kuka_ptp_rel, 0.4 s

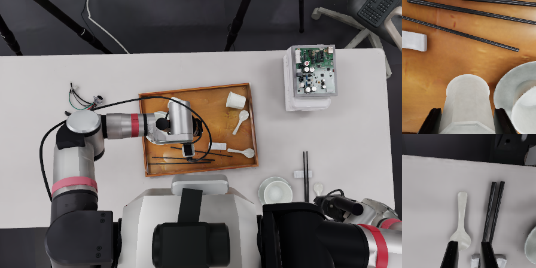R joints 21 -86 50 -93 -35 1 132, -34 -499 66, 2 5 -100, -7 100 4, 23. L joints -71 30 -82 -95 -126 -72 -1, 255 26 102, -2 -3 -100, -10 99 -3, 54. Camera 187 -27 1106, 5 0 -100, -2 -100 0

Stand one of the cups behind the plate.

R: PTP_REL {A1 0.76, A2 -8.44, A3 -0.91, A4 -9.38, A5 9.49, A6 -16.22, A7 -9.04}
R: GRIP(29.8)
L: PTP_REL {A1 9.26, A2 9.61, A3 14.10, A4 -2.42, A5 17.14, A6 11.32, A7 -5.71}
L: GRIP(41.8)
